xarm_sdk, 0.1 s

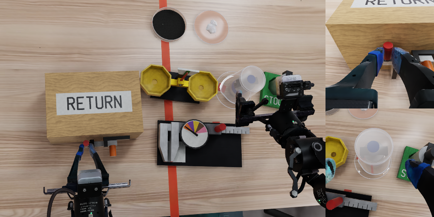R 345 -170 120, 75 8 -66, 11 -99 0, 89. L 235 199 73, 97 5 -22, 5 -100 -2, 11. Camera 152 207 873, 20 -20 -96, -4 -98 20
right.set_servo_cartesian([344.8, -169.6, 120.3, 179.7, -48.6, 6.3])
right.set_gripper_position(838)
left.set_servo_cartesian([235.5, 198.8, 72.6, -175.5, -77.4, -1.6])
left.set_gripper_position(104)

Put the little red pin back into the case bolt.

right.set_servo_cartesian([344.9, -167.4, 120.4, 180.0, -48.8, 6.1])
right.set_gripper_position(843)
left.set_servo_cartesian([235.5, 198.8, 72.3, -176.0, -77.4, -1.2])
left.set_gripper_position(226)
